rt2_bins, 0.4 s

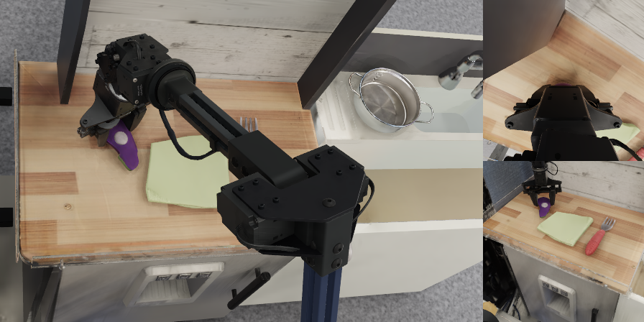R 367 141 20, 1 1 -100, 51 -86 0, 36. Camera -14 258 717, 41 -33 -85, -13 -94 31

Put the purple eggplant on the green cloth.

0 121 123 154 128 129 128 255
